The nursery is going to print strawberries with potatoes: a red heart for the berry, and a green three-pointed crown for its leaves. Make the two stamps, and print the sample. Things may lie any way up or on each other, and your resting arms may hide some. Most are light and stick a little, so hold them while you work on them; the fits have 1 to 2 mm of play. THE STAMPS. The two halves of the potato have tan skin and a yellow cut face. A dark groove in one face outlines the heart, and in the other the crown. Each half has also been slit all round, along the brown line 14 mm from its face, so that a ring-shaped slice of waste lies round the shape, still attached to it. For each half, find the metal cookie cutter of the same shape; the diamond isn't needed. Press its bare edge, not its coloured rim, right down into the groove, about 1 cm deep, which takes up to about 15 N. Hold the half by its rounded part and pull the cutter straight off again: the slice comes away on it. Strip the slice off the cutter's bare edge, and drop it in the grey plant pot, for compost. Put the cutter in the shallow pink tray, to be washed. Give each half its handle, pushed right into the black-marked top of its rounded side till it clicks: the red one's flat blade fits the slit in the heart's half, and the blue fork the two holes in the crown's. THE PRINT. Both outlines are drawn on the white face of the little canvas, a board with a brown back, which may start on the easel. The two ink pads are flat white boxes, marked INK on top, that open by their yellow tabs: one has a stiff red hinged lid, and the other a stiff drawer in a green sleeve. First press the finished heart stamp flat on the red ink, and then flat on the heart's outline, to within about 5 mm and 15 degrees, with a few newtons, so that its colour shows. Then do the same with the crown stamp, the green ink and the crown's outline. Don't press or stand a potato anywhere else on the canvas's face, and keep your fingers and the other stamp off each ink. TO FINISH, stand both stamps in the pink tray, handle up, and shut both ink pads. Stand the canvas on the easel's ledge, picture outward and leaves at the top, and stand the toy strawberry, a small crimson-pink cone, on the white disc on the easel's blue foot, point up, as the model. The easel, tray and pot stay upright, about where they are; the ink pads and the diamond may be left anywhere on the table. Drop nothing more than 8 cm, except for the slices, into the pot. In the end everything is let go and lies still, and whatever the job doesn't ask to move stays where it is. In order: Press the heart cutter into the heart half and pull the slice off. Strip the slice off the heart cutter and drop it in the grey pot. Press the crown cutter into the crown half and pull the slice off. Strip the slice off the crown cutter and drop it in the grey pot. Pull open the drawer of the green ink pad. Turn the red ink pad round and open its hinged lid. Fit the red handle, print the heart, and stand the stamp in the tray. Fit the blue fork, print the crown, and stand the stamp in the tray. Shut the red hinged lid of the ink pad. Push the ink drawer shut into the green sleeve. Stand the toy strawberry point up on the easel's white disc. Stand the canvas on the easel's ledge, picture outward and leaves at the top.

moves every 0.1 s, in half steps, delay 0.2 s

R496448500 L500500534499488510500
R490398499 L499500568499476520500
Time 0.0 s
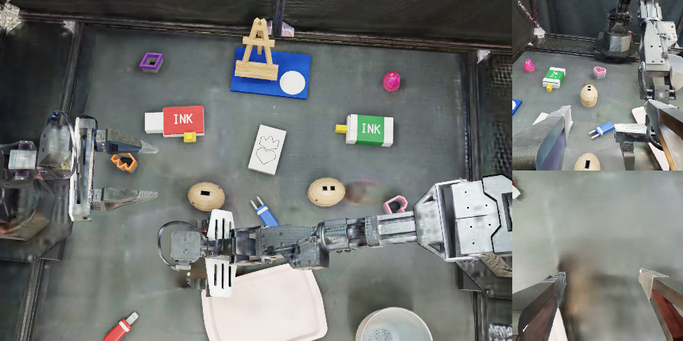C575 R476748271437578496502506600064 L471689299598518502504488401065

R495350518498504504500 L489486593498466524500
R503326538497508508500 L477480600494462528500
R524344577494512506500 L460464585488470529500
R536358612494518504500 L449452570484478529500
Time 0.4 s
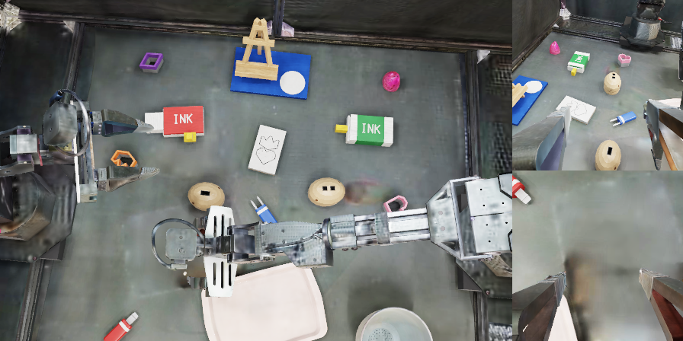C575 R478737272440580496501505600064 L469690311594530516520488403065

R551374631492522505500 L442422536481494521500
R565388630490522505500 L442400506481506513500
R579396621488520505500 L446374468490522503500
R588400612488518505500 L452360443500534494500
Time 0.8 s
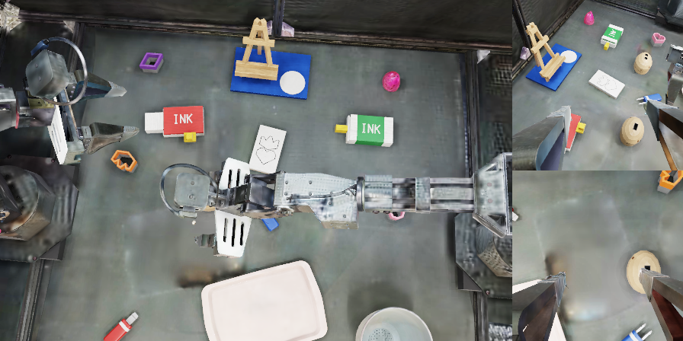C575 R485716289440580499510509599064 L459683322584549523534486407065

R595402601488516505500 L461362425513540491500
R601402593490514507500 L466372418521542488500
R596416575490512507500 L476398417525542490500
R588424560491512509500 L481420431524534492500
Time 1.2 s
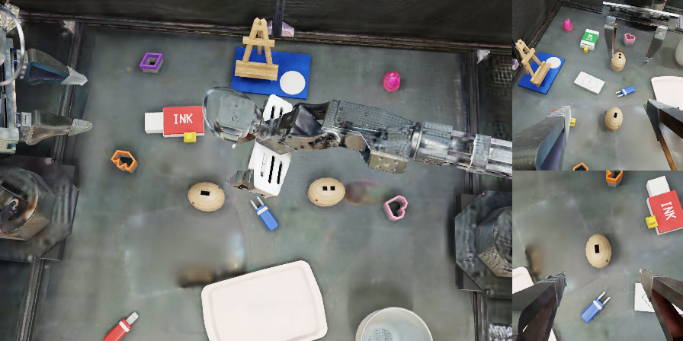C575 R498702306439580500519514597064 L451664317586550511520486403065

R600420551491510511500 L491450453516522495500
R616414550491510511500 L498472472508512497500
R629406543493510515500 L501486486502506498500
R635408531493508517500 L503490490
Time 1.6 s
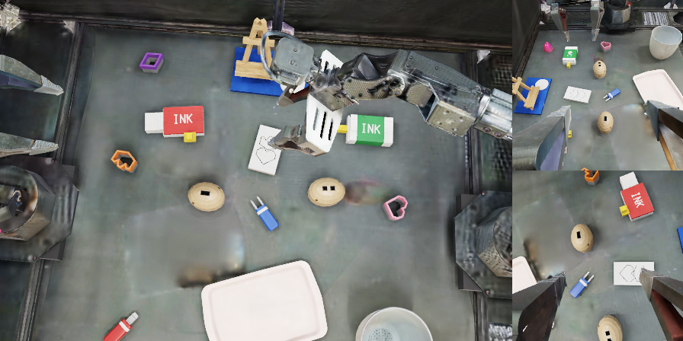C575 R517687319436577500524520595064 L447650306589546500500499400065

R635410512495506518500 L504490494
R634412496497504520500 L504490494
R630416473502500522500 L502494496
R629420457506498524500 L502496498
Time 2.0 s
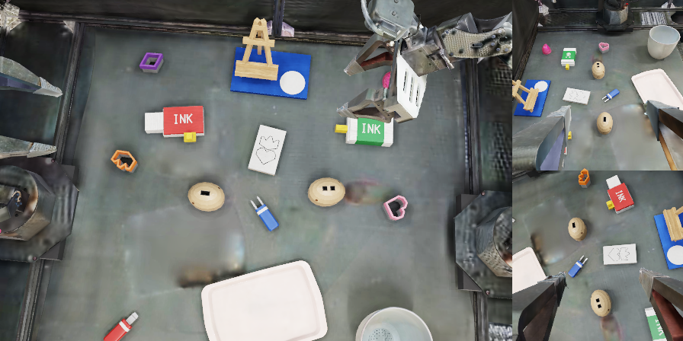C575 R542671324429571501525525594064 L447649305589546499499500400065

R618426433514496525500
R608432416518496527500
R583448404522492525500
R563462401526492520500
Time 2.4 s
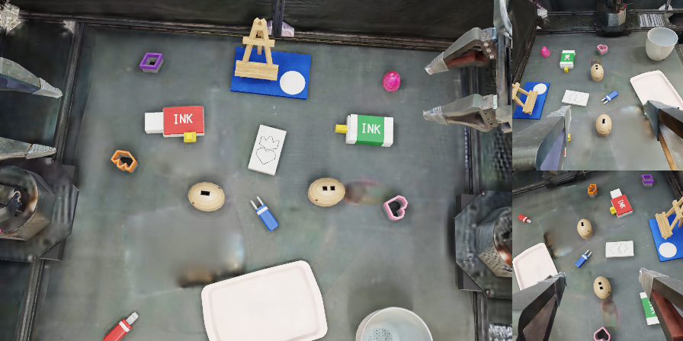C575 R565656315420559505520520596064 L448649304589545498498500400065

R537478407525490516500
R522488418525492512500
R509496451513494507500
R501498488
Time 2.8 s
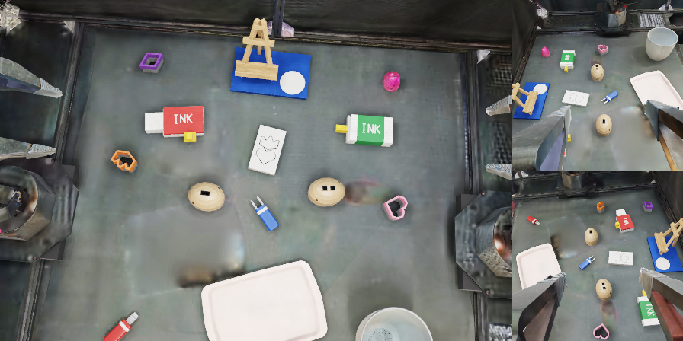C575 R577649296413548511513502599064 L448649304589545498498500400065

R498498504494496504500
R499500510492498503500
R499500514492500503500
R499500514492500503500
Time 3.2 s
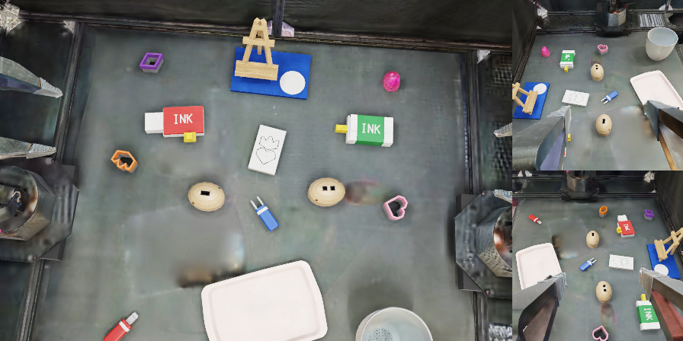C575 R578648291412546512512496599064 L448649304589545498498500400065

R499500514492500503500
R501500510
R500500504
R500500504
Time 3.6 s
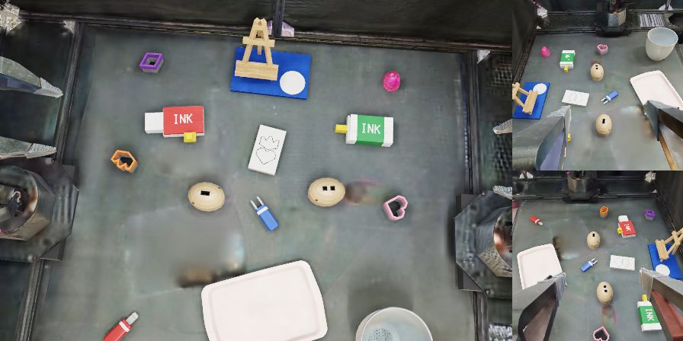C575 R577648292412546511511498599064 L448649304589545498498500400065

hold
hold
hold
hold
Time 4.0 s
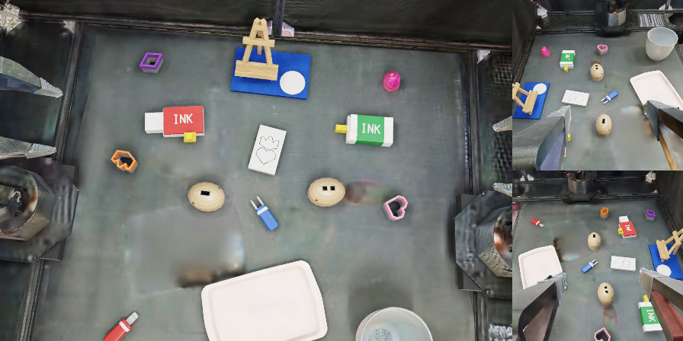C575 R577648293412545511512500599064 L448649304589545498498500400065

R499524514485504493500 L504516522489500509500
R500548532471506488500 L509532543475498516500
R495578540461506481500 L522558559466498527500
R493600547454510473500 L531576568462498535500
R487624541455510463500 L548602561465500547500
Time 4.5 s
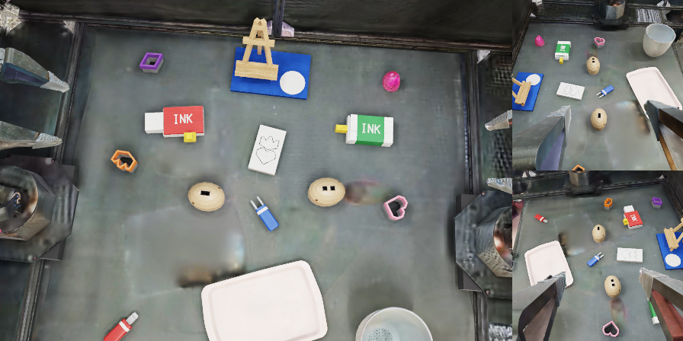C575 R577654296414551507514511598064 L449653309586550494499489401065

R484640533457510455500 L558620556470500554500
R485646519466506450500 L567630533484506555500
R489648509474504448500 L566634521492508555500
R494646498484500445500 L564632503502512552500
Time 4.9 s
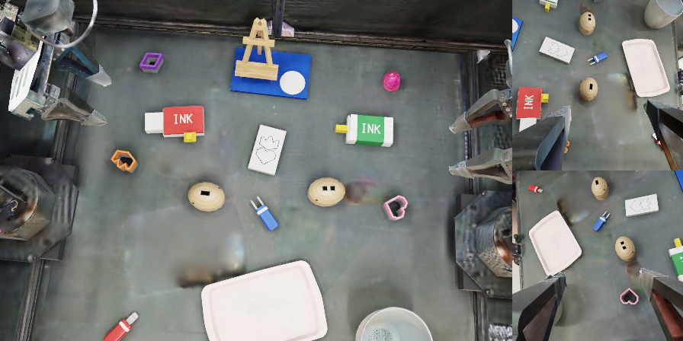C575 R575676303428569494527536589064 L458673320568570479507466406065

R499644490490498445500 L562630494510514549500
R505638484502492446500 L559630478517518545500
R511634481510488447500 L556626468523522542500
R515624481519482451500 L553620458529526536500
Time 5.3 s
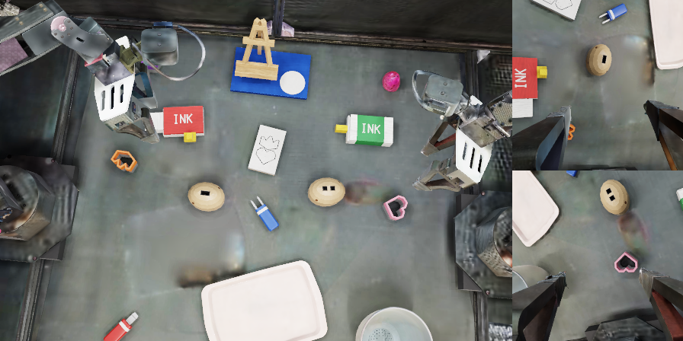C575 R573704302456588484541536584064 L469699320538589473512467406065

R517616481523480454500 L547618453532528532500
R517596483524478464500 L539600453532528522500
R515580485524476472500 L533582456529526516500
R514554493523478480500 L526562464525522508500
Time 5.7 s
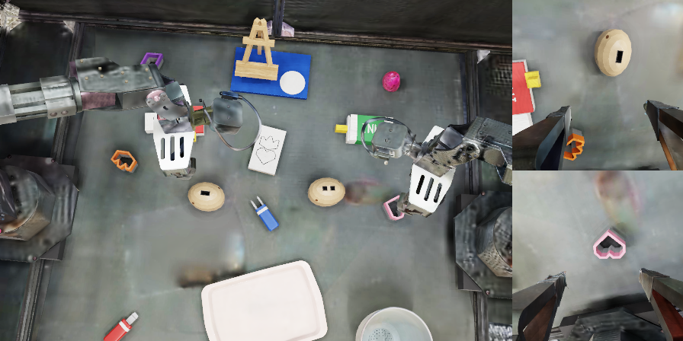C575 R576727297488599488542516589064 L478724312510598483504483402065

R510536497517482489500 L520548473520520505500
R502514502512490497500 L517534485514514499500
R500502504506496502500 L511528491510508497500
R496494506 L508524493508506495500
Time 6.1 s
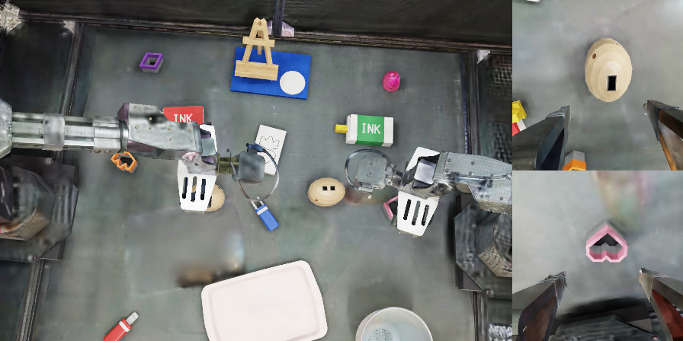C575 R578738294502600497533502594064 L482738304499600495492495400065

R498494504 L504524494508506497500
R496492506 L500510496506506498500
R498492506 L498494500
R496492504 L498486504
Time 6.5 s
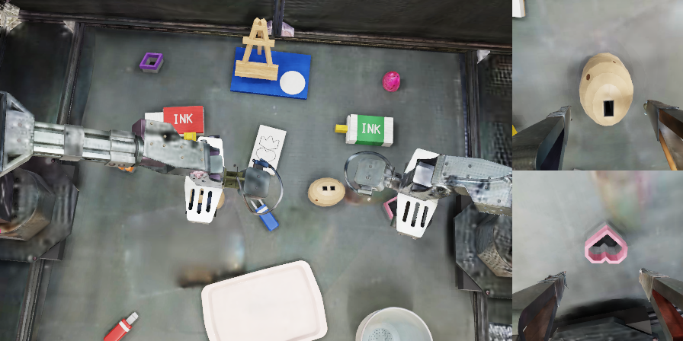C575 R579739294503600498533501595064 L484746302498600499488499401065

R498494504 L496484504
R496494502 L496484504
R498496502 L498484502
L502486502
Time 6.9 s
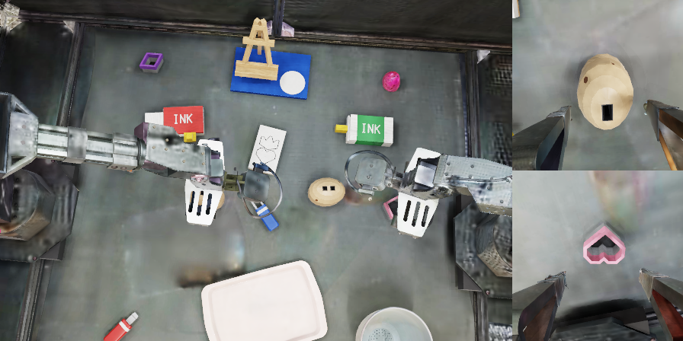C575 R578738295501600499532500595064 L483747302497600500487499401065

L500492500
L500494500
hold
hold
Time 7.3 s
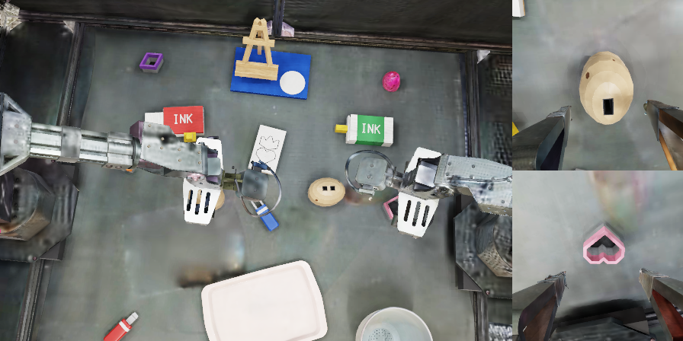C575 R578738295501600500532500595064 L483745303499600500487500401065

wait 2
R500524502500502498500 L500510500
R504544504 L502516500
R506552504502504498500 L502520500
R508544503 L500522500
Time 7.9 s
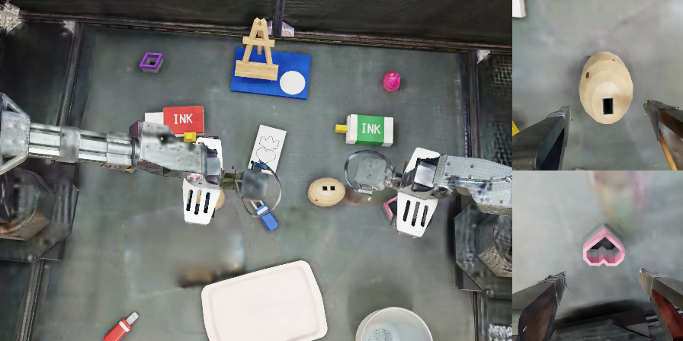C575 R578740295501600500532500595064 L483745303500600500487500401065

R506538502 L500522500
R506534500 L500522500
R506530500 L498522500
R506526498 L498520500
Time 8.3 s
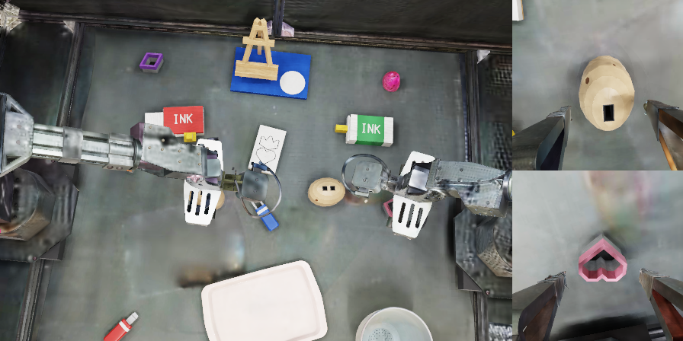C575 R578746296501600501532499595064 L484747303500600500487500401065

R506522498 L498518500
R506518498 L500520500
R502512498 L498524500
R502512498 L498526500
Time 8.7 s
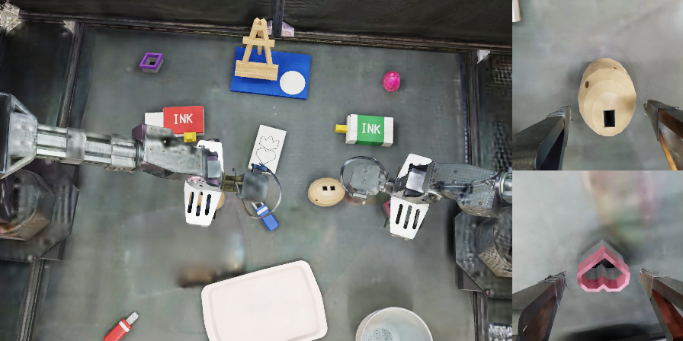C575 R578750296501600501532499595064 L484749303501600500487500401065

R502510496 L498522500
R504508498 L498516500
R502504498 L498512500
R502504498 L498510500
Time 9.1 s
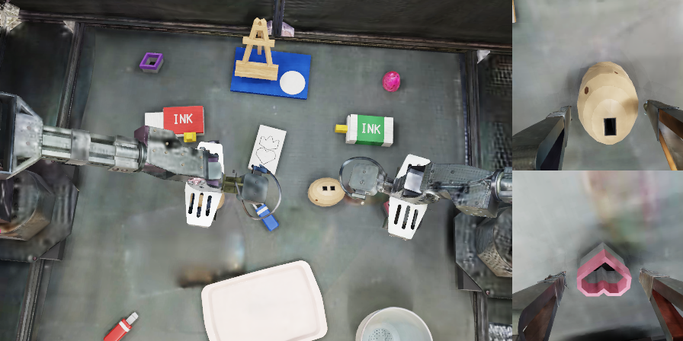C575 R578751296501600501533499594064 L484751303500600500487500401065

R502504496 L496510500
R504506496 L498508500
R502504498 L498504500
hold
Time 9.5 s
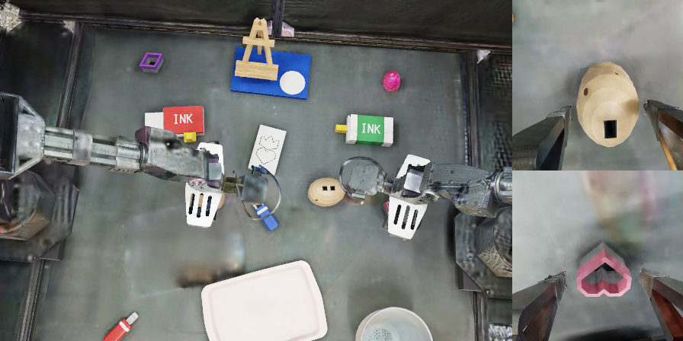C575 R578751296502600500533499594064 L483752303500600500487500401065

hold
hold
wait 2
R502500500500498500460 L500500500500500500460
R502500500500500500460 L500502500498500500460
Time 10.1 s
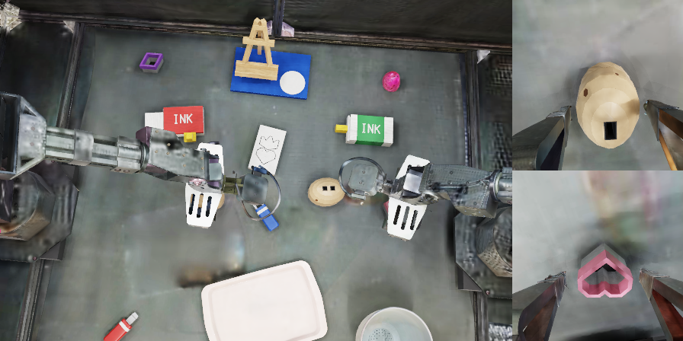C575 R578751296502600500533499594064 L483752303499600500487500401065

R500500500500500500460 L500500500500500500460
R500500500500500502460 L502500502500498500460
R500500500500500502460 L502500502500500500460
R500498502500498502460
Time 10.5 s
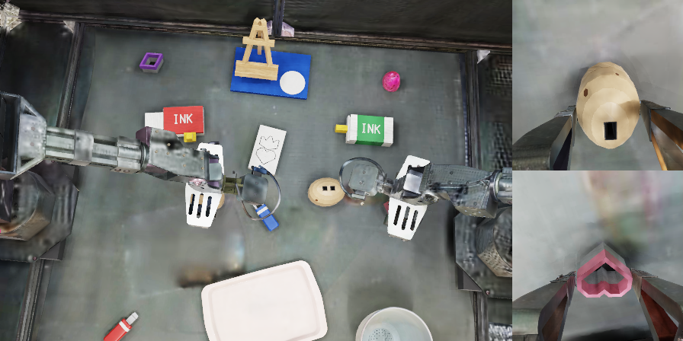C575 R578751296502600500533499594047 L483752303499600500487500401053

R494462500502500506490 L502462500500502496490
R490424503503502508490 L506422498499504492490
R472440504508510526490 L520432493500510476490
R454474505515514541490 L537462485501518460490
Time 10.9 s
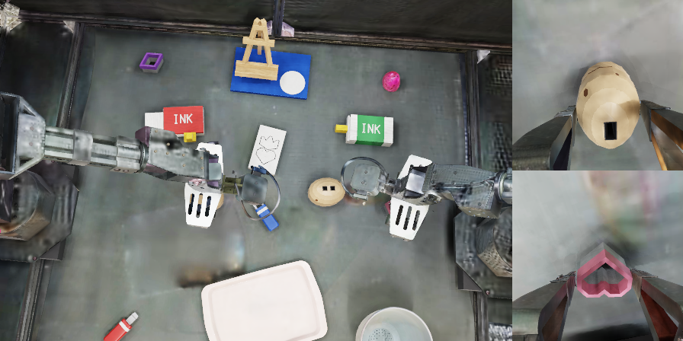C575 R579748295501600501533499594047 L483750302499600500487500401053

R454500503513514545490 L537490481503520456490
R458506499511512545490 L533496480503520456490
R462502499509512543490 L527496482503520460490
R464498497507510542490 L525492484505518460490
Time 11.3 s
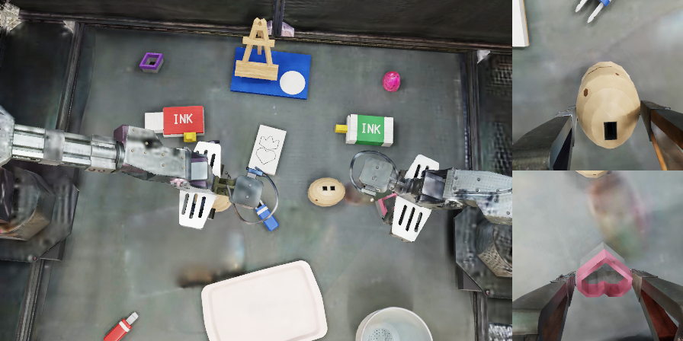C575 R572744296480598508541501591047 L488745301519598500478504403053

R464494495505508540490 L521488484505516462490
R465492492503508538490 L521484482505516462490
R463488491501506536490 L521482484505516464490
R459484491501504536490 L523480486505516464490
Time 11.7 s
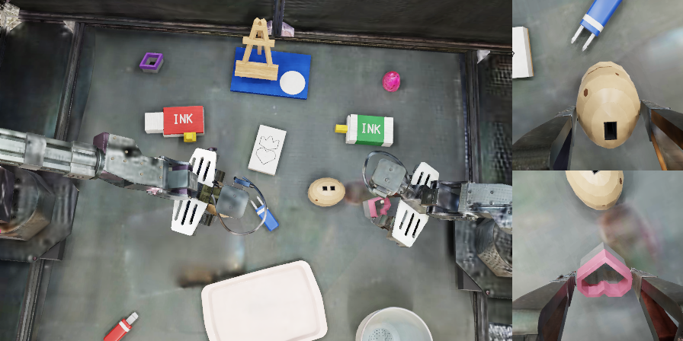C575 R566745295457590513546509588047 L491746298541591500470513405053

R457482489499504536490 L525476486506516466490
R457480487497504538490 L525476486506514466490
R457480485495504540490 L527474486507512463490
R455478487493506545490 L529470486507512461490
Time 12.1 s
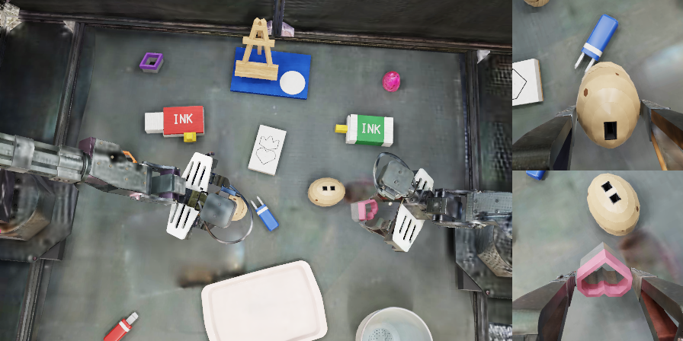C575 R560743293441580514546519587047 L494744297556583498465522409053

R451474487491504545490 L531470486509510461490
R449470488489504543490 L533468486511510459490
R447466484489502543490 L535470485511508461490
R447464482489502545490 L535470485511510461490
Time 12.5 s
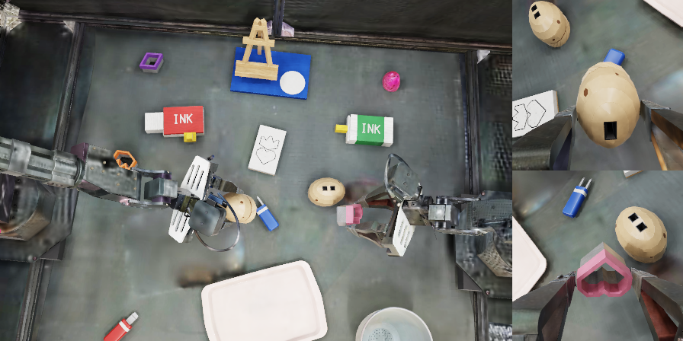C575 R551739290421560513542537583047 L500739295575567497465536414053

R449460482487500549490 L539466481513510457490
R451456483486502551490 L543464481513510453490
R463452483486500551490 L538460477515512453490
R470448478486498553490 L534456475515510451490
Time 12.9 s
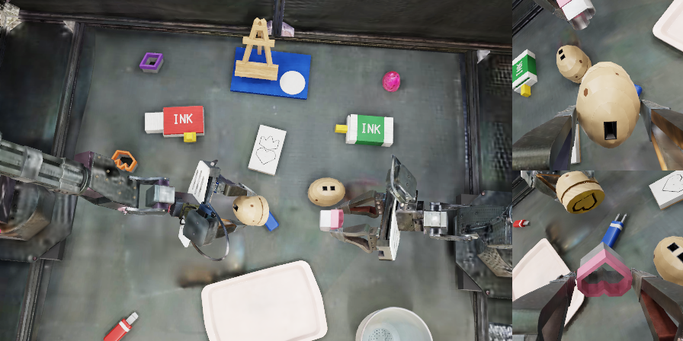C575 R542733287408537509530554579047 L507734292589546497471551419053

R481452483487498549490 L525458478513508455490
R491456485487498543490 L517458479511508457490
R495470492494500527490 L509458479511508459490
R498484496499500512490 L503458480511506459490
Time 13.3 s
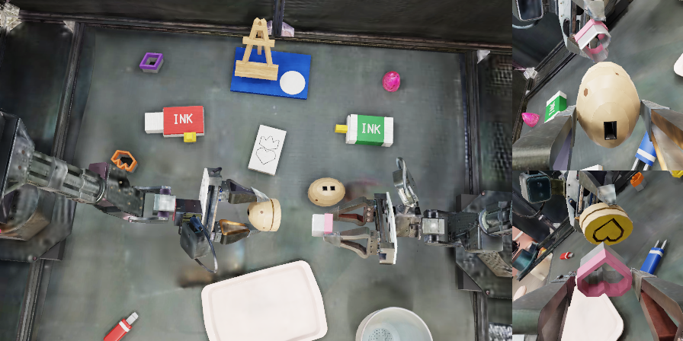C575 R537726284401513507513567573047 L513728289597524495481563425053

R496492500 L501472484506504473490
R498496502 L499484488503502488490
R498494500 L500494494
R498494502 L500496496
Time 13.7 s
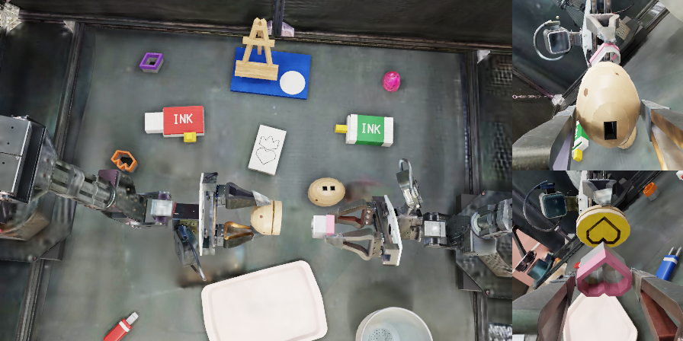C575 R537723282400503506506570571047 L514722287600502493493571430053

R498494500 L500494496
R498496500 L500494496
R498496500 L500494498
L500494500
R498496500
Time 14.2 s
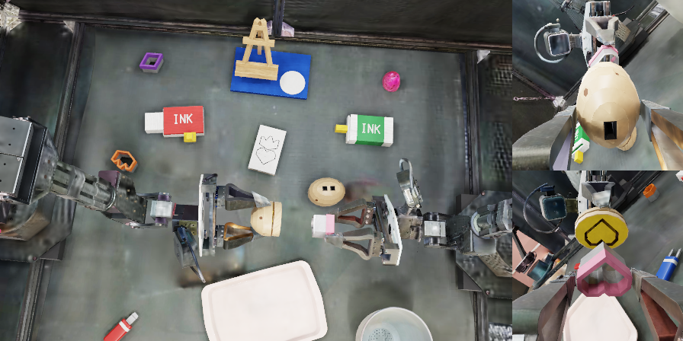C575 R537723283400502506506570571047 L514721286600501492494571430053

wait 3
R480500503
R462500507500502502490
R459502509
R465506509
